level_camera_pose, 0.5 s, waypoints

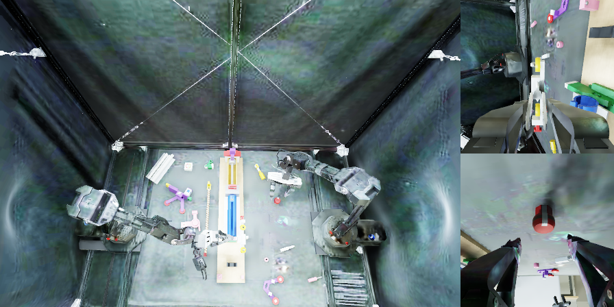R 253 1147 367, -14 88 -45, 98 6 -19, 51. L 20 1062 155, 91 42 -1, -42 91 1, 21. Camera 1216, 2 89 45, 100 -2 0
R563787342486588455598506481051 L505765289591542499458591501021

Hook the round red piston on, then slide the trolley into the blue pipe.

R565788344484587453595501470051 L505765289591542499458591501000
